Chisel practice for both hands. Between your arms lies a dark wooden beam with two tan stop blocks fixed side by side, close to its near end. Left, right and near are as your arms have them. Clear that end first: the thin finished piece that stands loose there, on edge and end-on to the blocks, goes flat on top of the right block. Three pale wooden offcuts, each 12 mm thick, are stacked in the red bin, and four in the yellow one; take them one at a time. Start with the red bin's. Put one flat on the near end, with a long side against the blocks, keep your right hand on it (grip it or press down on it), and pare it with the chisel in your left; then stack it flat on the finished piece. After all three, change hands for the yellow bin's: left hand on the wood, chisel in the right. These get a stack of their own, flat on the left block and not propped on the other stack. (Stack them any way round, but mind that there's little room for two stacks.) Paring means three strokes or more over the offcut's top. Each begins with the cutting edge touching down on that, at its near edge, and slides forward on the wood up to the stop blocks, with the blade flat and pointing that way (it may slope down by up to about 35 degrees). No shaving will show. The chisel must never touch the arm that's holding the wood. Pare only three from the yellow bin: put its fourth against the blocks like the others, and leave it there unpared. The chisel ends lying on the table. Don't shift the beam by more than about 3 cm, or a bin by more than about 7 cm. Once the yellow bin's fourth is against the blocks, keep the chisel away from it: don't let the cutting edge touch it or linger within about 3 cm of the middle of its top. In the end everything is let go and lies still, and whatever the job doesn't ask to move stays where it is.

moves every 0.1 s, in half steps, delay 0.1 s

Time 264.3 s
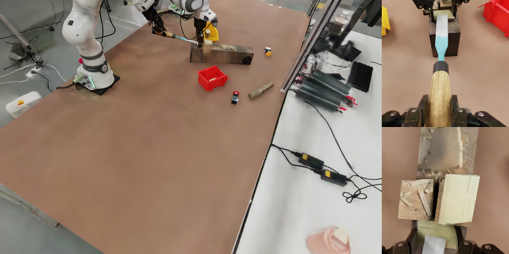C553 R526688560505600501516500401049e437565500 L476677562558581496494499400033e488574662

R503504499 L521506500
L521506500
L519504499
L513490498
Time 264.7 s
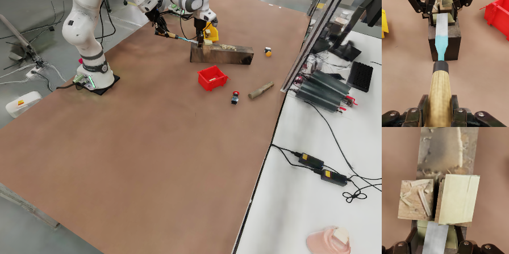C553 R526688560505600501516500401049e437565500 L479678562558581496494499400033e489573662

L512476500
L496472500
L477476501
L458490502
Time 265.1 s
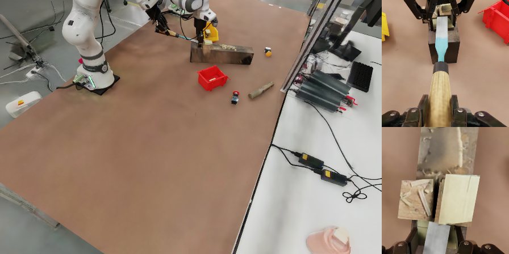C553 R526688560505600501516500401049e437565500 L478673562558581495494499400033e489572663

L453496502
L477508501
L496514500
L503518499
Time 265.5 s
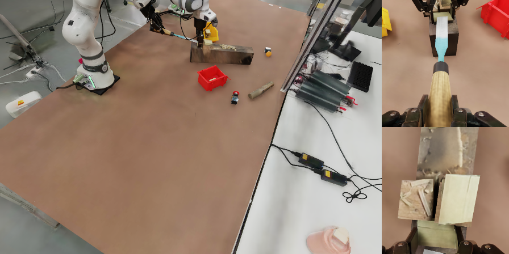C553 R526688560505600501516500401049e437565500 L473674563558581496494499400033e486574662

L497516496
L504512497
L513508498
L520508497
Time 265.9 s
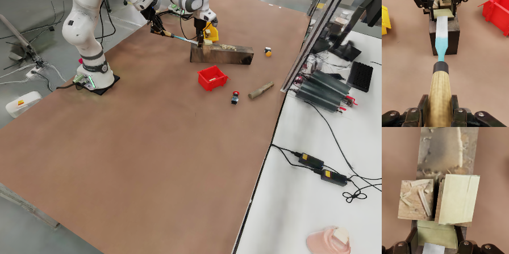C553 R526688560505600501516500401049e437565500 L474676563558581496494499400033e487575662

L522508498
L514504499
L512502500
L512502500
